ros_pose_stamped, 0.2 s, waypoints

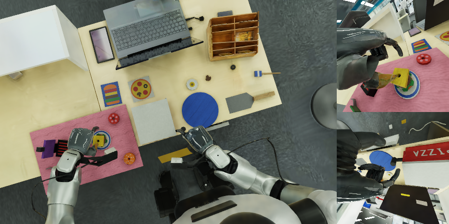R 279 -5 97, 18 30 -94, 94 22 25, 71, tips 23 94 133, 19 171 137, 2 107 74, -20 110 78, -39 109 74. L 414 342 91, -1 -5 -100, -95 31 -1, 58, tips 55 -101 121, 63 -166 128, 28 -105 68, 7 -114 72, -12 -119 68. Camera 348 44 1263, 6 -2 -100, -34 -94 0
right_pose: {position: {x: 0.2794, y: -0.0052, z: 0.0971}, orientation: {x: -0.599, y: -0.781, z: -0.175, w: 0.020}}
right_gripper: {position: 0.0710}
right_thumb: {thumb_x: 0.0232, thumb_y: 0.0938, thumb_z: 0.1328}
right_index: {index_x: 0.0188, index_y: 0.1710, index_z: 0.1369}
right_middle: {middle_x: 0.0020, middle_y: 0.1071, middle_z: 0.0742}
right_ring: {ring_x: -0.0195, ring_y: 0.1101, ring_z: 0.0777}
right_little: {little_x: -0.0395, little_y: 0.1087, little_z: 0.0743}
left_pose: {position: {x: 0.4143, y: 0.3416, z: 0.0912}, orientation: {x: 0.585, y: -0.811, z: 0.019, w: 0.018}}
left_gripper: {position: 0.0581}
left_thumb: {thumb_x: 0.0552, thumb_y: -0.1007, thumb_z: 0.1211}
left_index: {index_x: 0.0635, index_y: -0.1656, index_z: 0.1284}
left_middle: {middle_x: 0.0284, middle_y: -0.1051, middle_z: 0.0675}
left_ring: {ring_x: 0.0073, ring_y: -0.1142, ring_z: 0.0720}
left_little: {little_x: -0.0124, little_y: -0.1194, little_z: 0.0681}

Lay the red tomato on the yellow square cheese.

right_pose: {position: {x: 0.2793, y: -0.0051, z: 0.0973}, orientation: {x: -0.599, y: -0.781, z: -0.174, w: 0.020}}
right_gripper: {position: 0.0731}
right_thumb: {thumb_x: 0.0232, thumb_y: 0.0939, thumb_z: 0.1327}
right_index: {index_x: 0.0188, index_y: 0.1708, index_z: 0.1369}
left_pose: {position: {x: 0.4520, y: 0.2936, z: 0.0912}, orientation: {x: 0.639, y: -0.767, z: 0.048, w: 0.034}}
left_gripper: {position: 0.0633}
left_thumb: {thumb_x: 0.0552, thumb_y: -0.1012, thumb_z: 0.1209}
left_index: {index_x: 0.0633, index_y: -0.1648, index_z: 0.1286}
